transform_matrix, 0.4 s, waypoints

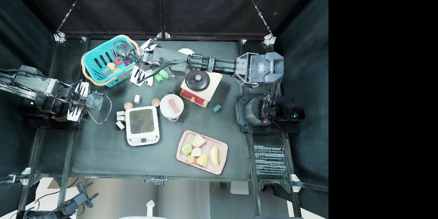R 116 109 183, 18 48 -86, -93 37 1, 38. L -32 282 151, -4 -25 -97, 99 -16 0, 63. Camera -234 -28 876, 27 2 -96, 2 -100 -1
right matrix: -0.325 -0.928 0.180 0.116 -0.797 0.371 0.476 0.109 -0.509 0.011 -0.861 0.183; gripper: 0.038
left matrix: 0.158 0.986 -0.044 -0.032 0.954 -0.164 -0.251 0.282 -0.255 -0.002 -0.967 0.151; gripper: 0.063

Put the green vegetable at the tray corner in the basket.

right matrix: -0.250 -0.947 0.203 0.190 -0.716 0.322 0.619 0.187 -0.652 0.009 -0.759 0.182; gripper: 0.000
left matrix: 0.158 0.987 -0.043 -0.031 0.954 -0.163 -0.252 0.283 -0.256 -0.001 -0.967 0.151
